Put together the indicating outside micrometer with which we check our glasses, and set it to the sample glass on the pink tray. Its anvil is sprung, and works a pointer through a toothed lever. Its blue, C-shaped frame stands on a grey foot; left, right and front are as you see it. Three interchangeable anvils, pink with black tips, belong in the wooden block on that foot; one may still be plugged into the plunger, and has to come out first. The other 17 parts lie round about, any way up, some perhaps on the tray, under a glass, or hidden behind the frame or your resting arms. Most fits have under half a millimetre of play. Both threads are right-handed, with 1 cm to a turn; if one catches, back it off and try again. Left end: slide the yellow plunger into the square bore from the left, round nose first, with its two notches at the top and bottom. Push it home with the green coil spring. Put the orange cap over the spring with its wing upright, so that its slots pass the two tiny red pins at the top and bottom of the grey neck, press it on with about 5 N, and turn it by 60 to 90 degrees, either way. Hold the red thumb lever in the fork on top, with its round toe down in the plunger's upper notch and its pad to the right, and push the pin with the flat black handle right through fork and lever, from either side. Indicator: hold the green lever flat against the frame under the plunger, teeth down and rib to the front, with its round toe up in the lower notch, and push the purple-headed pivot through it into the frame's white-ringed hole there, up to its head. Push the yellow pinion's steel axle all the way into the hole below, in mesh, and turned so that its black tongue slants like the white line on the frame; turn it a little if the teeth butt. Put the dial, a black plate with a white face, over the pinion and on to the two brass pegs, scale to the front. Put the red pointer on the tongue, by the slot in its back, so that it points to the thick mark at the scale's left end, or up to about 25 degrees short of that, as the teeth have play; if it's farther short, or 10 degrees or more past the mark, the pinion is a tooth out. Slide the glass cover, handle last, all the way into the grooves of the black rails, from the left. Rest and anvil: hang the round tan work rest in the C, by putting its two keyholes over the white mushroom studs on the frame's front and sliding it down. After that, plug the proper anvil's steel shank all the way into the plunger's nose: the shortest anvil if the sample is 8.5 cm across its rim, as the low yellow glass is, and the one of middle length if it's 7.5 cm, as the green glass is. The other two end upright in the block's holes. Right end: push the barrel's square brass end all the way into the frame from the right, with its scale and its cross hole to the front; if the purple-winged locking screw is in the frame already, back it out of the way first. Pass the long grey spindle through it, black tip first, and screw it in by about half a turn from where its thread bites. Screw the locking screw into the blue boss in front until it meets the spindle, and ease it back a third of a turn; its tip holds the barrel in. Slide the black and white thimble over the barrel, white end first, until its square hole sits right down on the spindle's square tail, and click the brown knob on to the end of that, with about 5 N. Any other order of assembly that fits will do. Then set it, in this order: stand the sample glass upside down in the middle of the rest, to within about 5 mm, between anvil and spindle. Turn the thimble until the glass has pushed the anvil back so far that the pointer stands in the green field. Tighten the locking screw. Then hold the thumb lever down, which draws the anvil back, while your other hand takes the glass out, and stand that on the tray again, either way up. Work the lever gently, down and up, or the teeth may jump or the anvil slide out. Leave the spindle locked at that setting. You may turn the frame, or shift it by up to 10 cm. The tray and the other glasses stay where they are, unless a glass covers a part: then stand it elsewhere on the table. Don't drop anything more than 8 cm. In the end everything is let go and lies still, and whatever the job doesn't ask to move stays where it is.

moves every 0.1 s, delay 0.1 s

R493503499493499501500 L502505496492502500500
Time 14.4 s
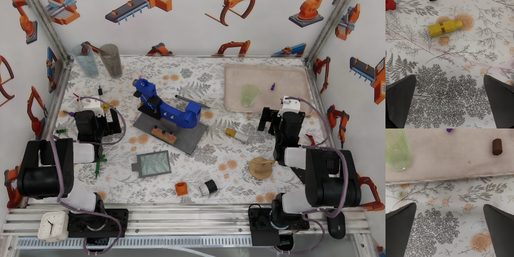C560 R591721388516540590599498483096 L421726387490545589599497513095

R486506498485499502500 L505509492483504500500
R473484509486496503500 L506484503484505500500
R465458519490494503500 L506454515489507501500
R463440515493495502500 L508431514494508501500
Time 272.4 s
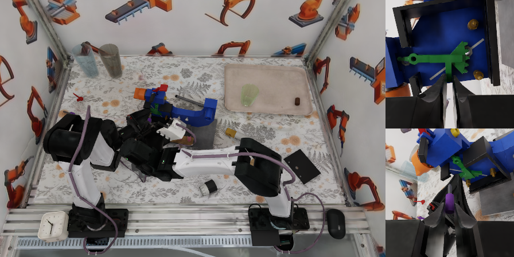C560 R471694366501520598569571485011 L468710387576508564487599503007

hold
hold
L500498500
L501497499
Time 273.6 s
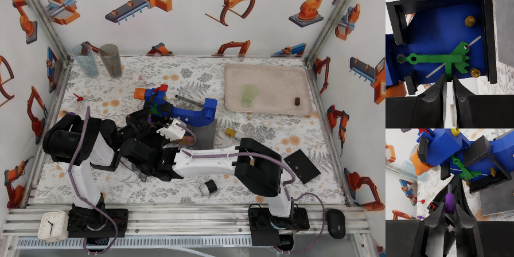C560 R471694366500520598569571485011 L467711388575509566487599501007

L502492500500501500493
L501490500501501500493
L500493500
L500497501
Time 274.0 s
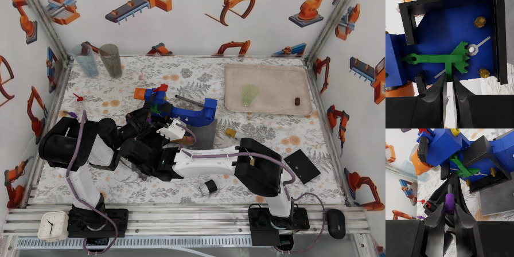C560 R471694366500520598569571485011 L468708388575508566488599501007

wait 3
L501500501
L501498500
L500496500
L500495500
L501496500
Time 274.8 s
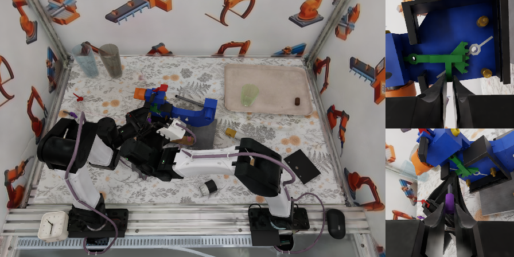C560 R471695366500520598569571485011 L468707388575508566488599501007

hold
hold
hold
R501496505503502501490
R501491509506504502490
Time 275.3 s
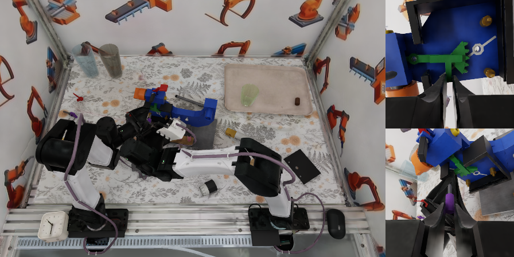C560 R471695366500520598568571485011 L468706388575508566488599501007

R502491515508507502490
R505491520510509501490
R507497518508509499490
R508507518505508497490
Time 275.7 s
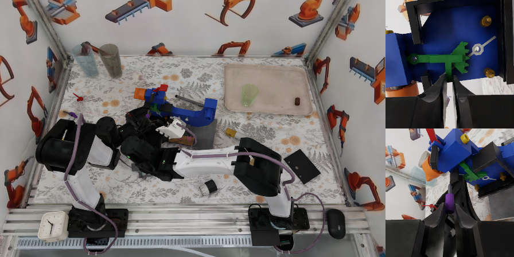C560 R470690369502514599564576488011 L468706388575508565488599501007

R507512516503506495490
R506514515502505495490
R506515513501504494490
R506515513501504495490
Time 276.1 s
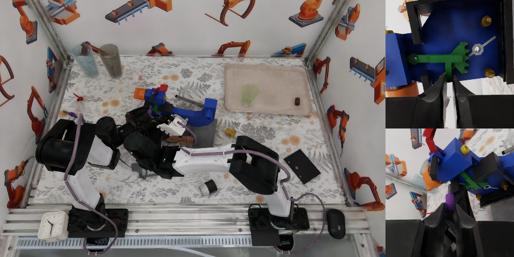C560 R472690372505511599563577488011 L468706388575508565488599501007

R506514512500504495490
R506514513500503495490
R506514513500503495490
R504513510500502495490
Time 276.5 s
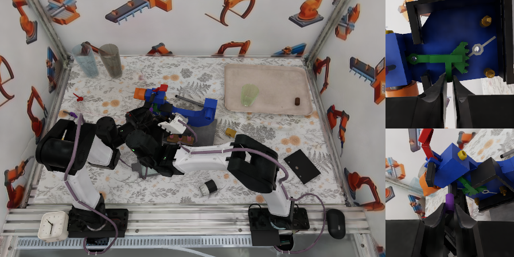C560 R473691375507510599563576487011 L468706388575508565488599501007

R502514507499502495490
R500514505499501495490
R500514505499501495490
R500514504499501495490
R500514504499501495490
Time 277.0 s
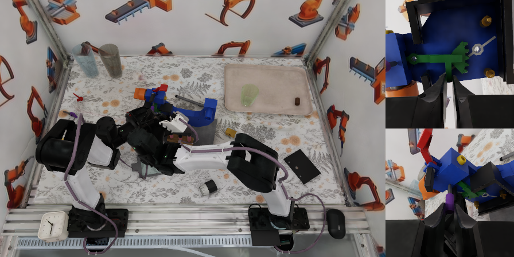C560 R473691376508510599564576487011 L468706388575509565488599501007

R500511504499501496490
R501505504
R501499502
R500497501
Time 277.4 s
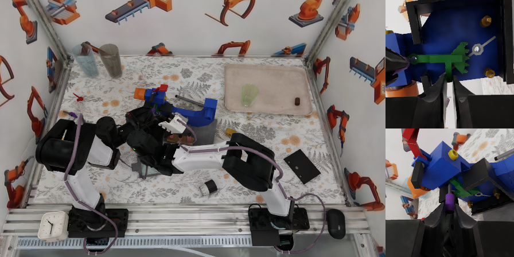C560 R474695377509511599567573486011 L468706388575509565488599501007

R499497500
R499497500
R499497500
R499497500
R499497500
R499497500
hold
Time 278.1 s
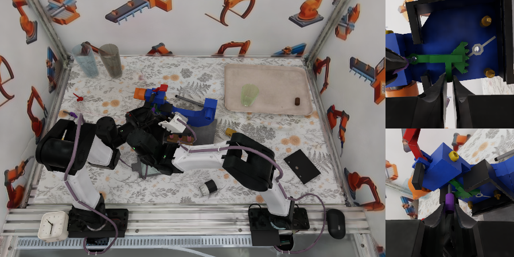C560 R474695377509511599567573486011 L468706388575509565488599501007

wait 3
R500500500
R500500501
R502500503
R503501505500501499490
R503501505
R503501504
R502501503
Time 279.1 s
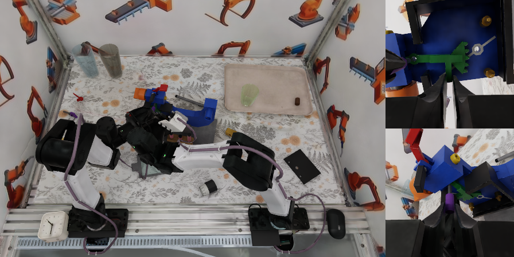C560 R474694378509511599566573486011 L468706388575509565488599501007

R501501502
hold
hold
hold
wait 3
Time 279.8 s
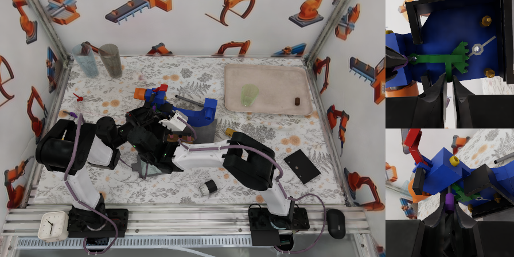C560 R474694378510511599567573485011 L468706388575509565487599501007

hold
R498500500501500501490
R498499500
R497500499
R497501499
R498501500
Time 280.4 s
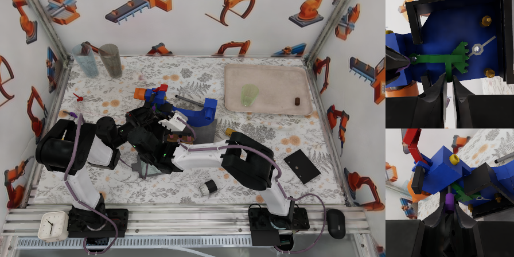C560 R474695379510510599567573486011 L468706388575509565487599501007

R499499502
R499497502
R499496501
R499497501
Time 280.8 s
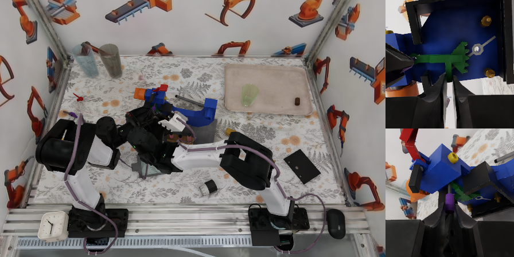C560 R474695379510510599567573486011 L468706388575509565487599501007

R499497501
R499497500
R499497500
R499497500
R499498500
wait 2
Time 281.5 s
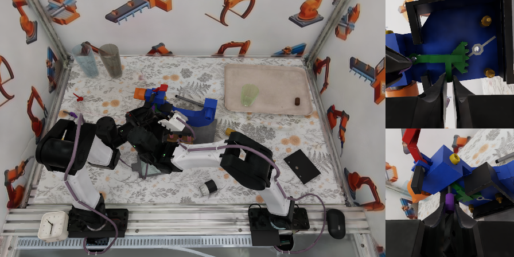C560 R474695379510510599567573486011 L468706388575509565487599501007

hold
R500499501
R499499502
R500499503
R500500504
R501502506
R502503508
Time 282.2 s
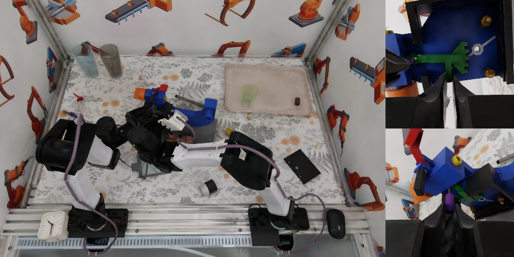C560 R473694379510510599566574486011 L468706388575509565487599501007

R502503507
R502502507
R502502507
R502502507
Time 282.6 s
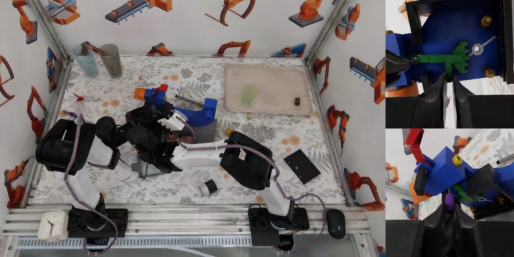C560 R473694380510510599567573486011 L468706388575509565487599501007

R502502507
R502502507
R502502507
R502502506
R502502506
R502502505
R503502505
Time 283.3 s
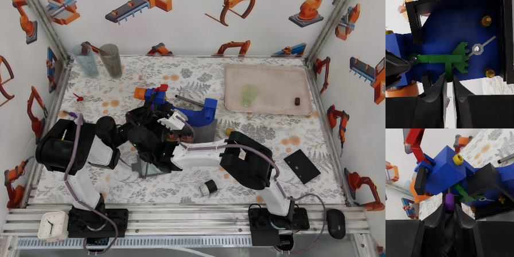C560 R473694380509510599567573487011 L468706388575509565487599501007

R503502504
R504502504
R504502504
R504502504
R504502504
R504502504
R504502502
R504503501500502500490
R503503498
R502503495
R503503496
R502502494
R502502492500502500490
R503502492
R503502492500501499490
R504503493
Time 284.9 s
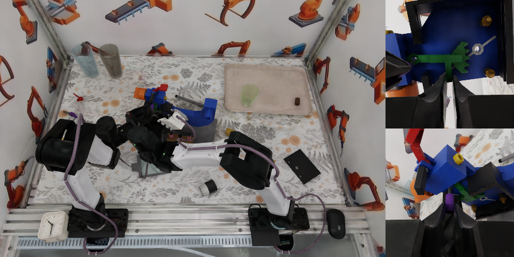C560 R473694380509510599566574487011 L468706388575509565487599501007

R504503495
R504503495
R504503495
R504503494
R504503494
R504503495
R504503495
R504503495
R504502495
R503501495
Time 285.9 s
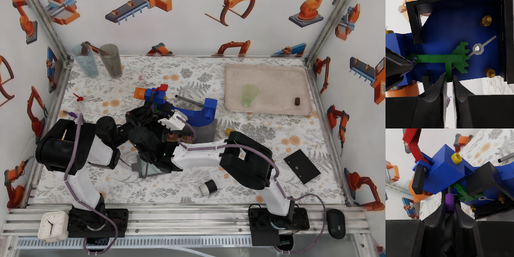C560 R473695380509510599566574487011 L468706388575508565487599502007

R502498496
R501497496
R501497496
R501497497
R501497497
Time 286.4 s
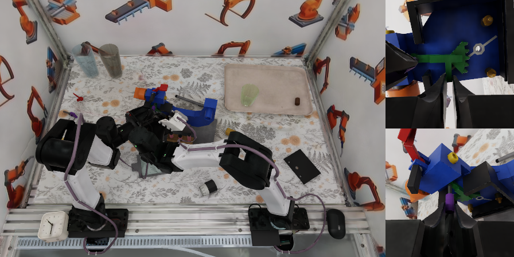C560 R474696380509510599567573486011 L468706388575508565487599502007

R500497497
R500497497
R500497498
R500497499
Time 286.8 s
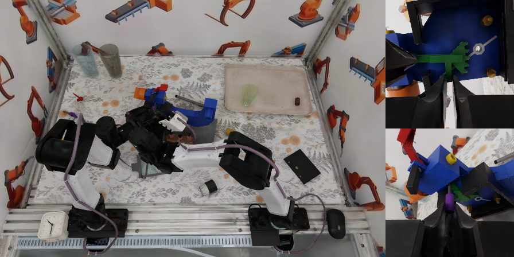C560 R474696379511510599567573486011 L468706388575508565487599502007

R500497499
R499497500
R499497500
R499497500
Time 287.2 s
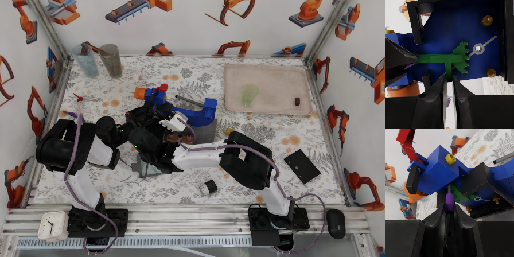C560 R474696379511510599567573486011 L468706388575508565487599502007

R499497500
R499497500
R499498500
R499499500
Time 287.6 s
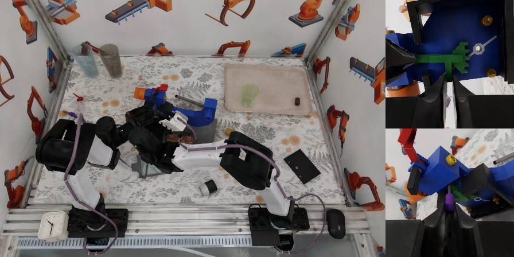C560 R475695379511510599567573486011 L468706388575508565487599502007

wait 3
R499499500
hold
R498498501
R497497501
R498497503
R498497504
R498497504
R497497503
R497497503
R497497503
R497497503
R497497503
R497497503
R497497502
R497497502
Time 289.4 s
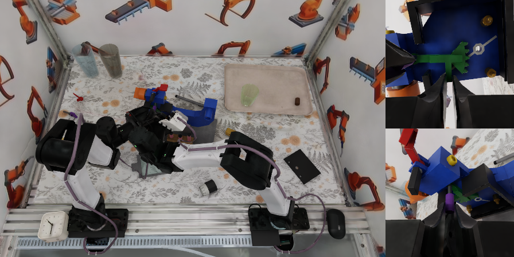C560 R474695379510510599567573486011 L468706388575508565487599502007

R498498502
R499499502
hold
hold
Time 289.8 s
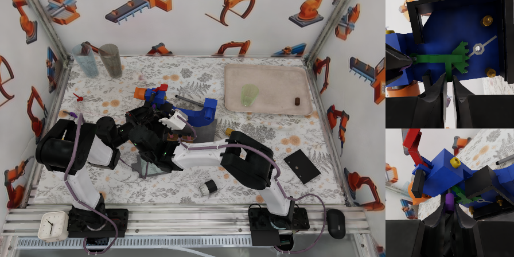C560 R474694380510510599567573486011 L468706388575508565487599502007

R499501499
R499501499
R499501499
R499501499
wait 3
R499501500
R498501500
R499502502
R499502503
R499502504
R499502505
R500502507
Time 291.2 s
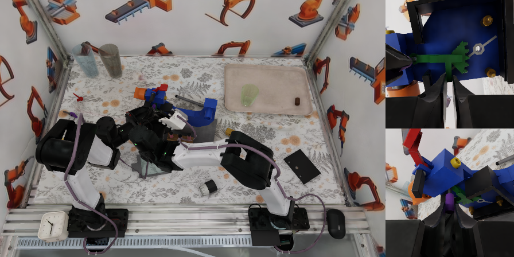C560 R474694380510510599567573486011 L468706388575508565487599502007

R501502509
R501502508
R501502507
R500502506
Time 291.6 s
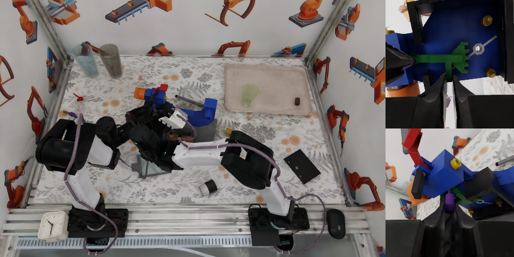C560 R474694381510510599568572486011 L468706388575508565487599502007

R500502505
R500502505
R500502505
R500502504
R500502503
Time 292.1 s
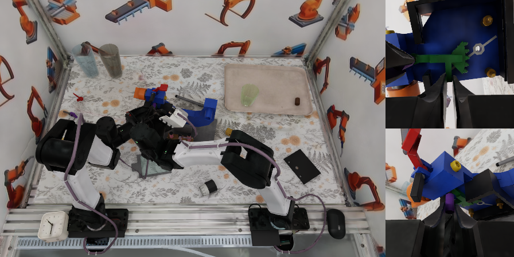C560 R474694382509510599568572486011 L468706388575508565487599502007

R499502502
R499501502
R499501501
hold
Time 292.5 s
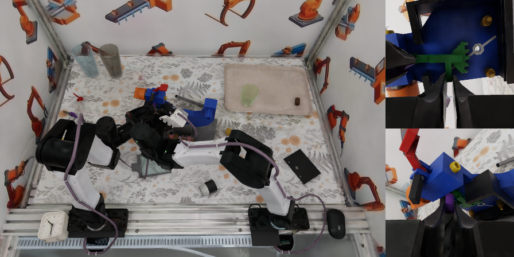C560 R474695383510510599567573486011 L468706388575508565487599502007

hold
R499501498
R499501498
R499501498
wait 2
R499500500
R499500502
R500500504
R501500506
R503500507500501500490
R505500509
R506499510500502500490
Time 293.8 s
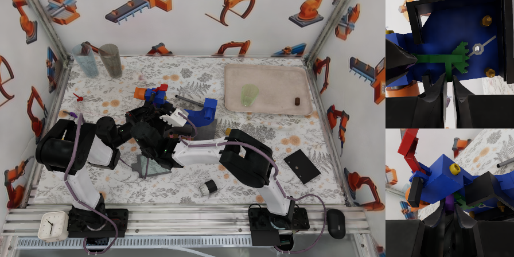C560 R475695384510510599566574486011 L468706388575508565487599502007

R507499510
R507499509500503500490
R506500507
R506500506
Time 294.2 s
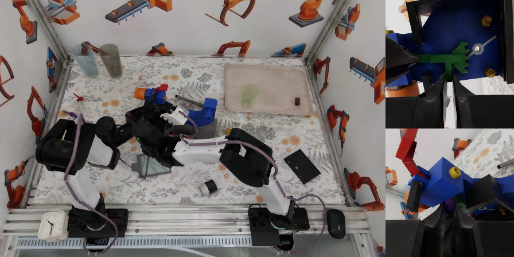C560 R475695385510510599566574486011 L468706388575508565487599502007

R506500506
R506499506
R506500506
R506500506
R506500506
R506499506
R506500506
R506500505
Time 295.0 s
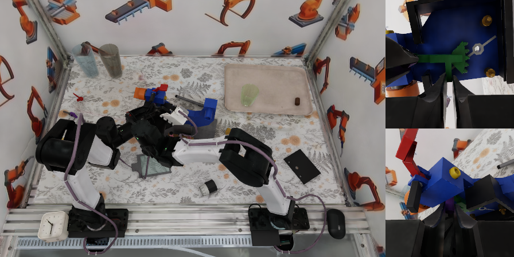C560 R475695385511510599566574486011 L468706388575508565487599502007

R506499505
R506500505
R505500505
R505500505
R505500505
R505500504
R505500504
R505500504
R505500504
R505500504
R505500504
R505500504
R504500503 L500500500500500500514
R502501502500500500490 L500500500500500500511
R502500502500500500514 L500500500500500500509
R501500501500500500506 L497500502
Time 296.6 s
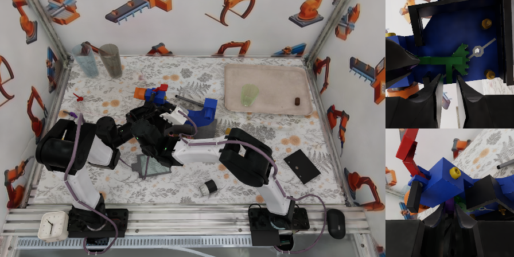C560 R475695385511510599566573485011 L468706387577508564488599502018

L496500503
L496500503
R501502499 L496500502
R501502499 L497500502
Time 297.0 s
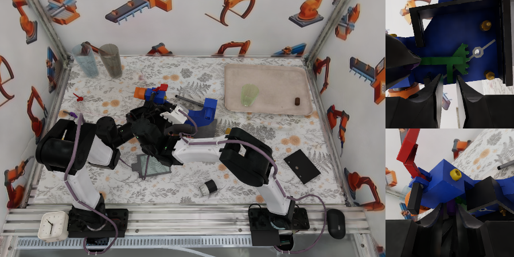C560 R475694386511510599566574485017 L468706387577508564488599502018

R501502499 L497500502
R501502499 L497500502
R501502499 L497500502
L498500501
R501502499
hold
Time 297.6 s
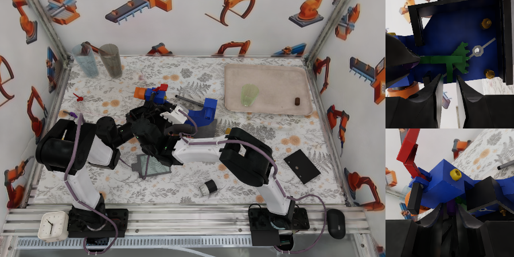C560 R475694386511510599566574485017 L468706388576508564488599502018

hold
hold
hold
R502501497 L499499497
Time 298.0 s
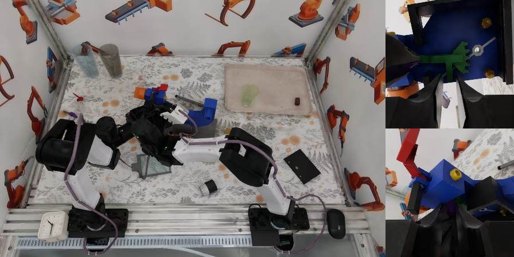C560 R475694386511510599566574485017 L468706388576508565488599502018

R504501495500501499500 L498498495501501500500
R507498488 L493498489501502500500
R510495482499502497500 L489496484501503500500
R517494474496502492500 L478500485498500499540
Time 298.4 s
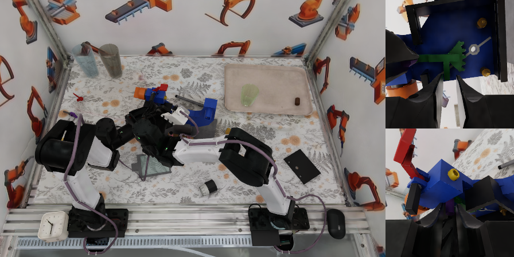C560 R476695385511509599564575486017 L467707386575509565487599500018

R522491467494500487500 L470505488494497497540
R524493463492500482500 L470511491491496497540
R529492461491498480500 L472509495491495495538
R528489457490496480500 L474513496488495493531
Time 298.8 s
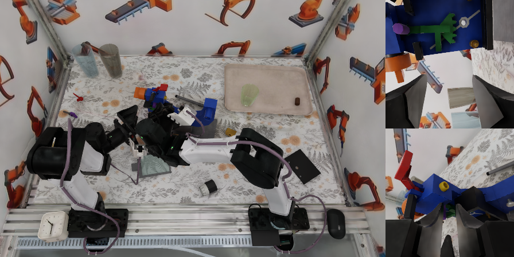C560 R483692383515512598567572481017 L456709383570512570488599495072

R532486455489495480500 L474518496485494492513
R534482457490495481500 L476516498484494491500
R537484459490496482500 L479513498484494490500
R539487461490496482500 L481512499484494490500
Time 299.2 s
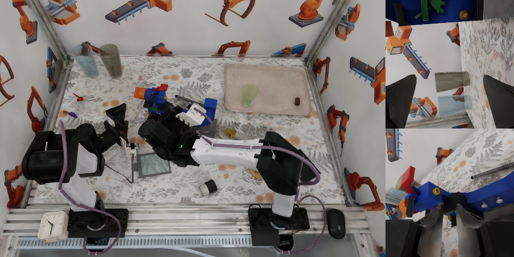C560 R492685375516518597574563476017 L446712384563517576494598484094

R531493465492496483500 L486511500486496491500
R533495466491495483500 L486510502486495491500
R537495466490494483500 L483508505485494490500
R542493466488494483500 L479504508485492490500
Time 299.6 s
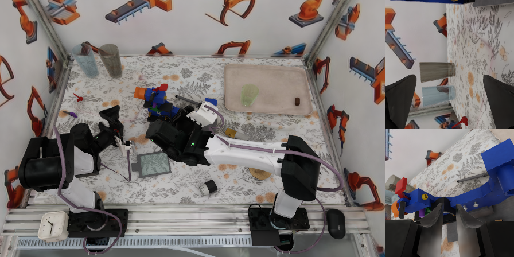C560 R504681370519523596580553472017 L440716383558524578502595470094

R546494473485494483500 L475503510484489489500
R548498480483494483500 L474506510482488488500
R542504485483494483500 L477508508483489489500
R544510492482495483500 L478507507484489490500
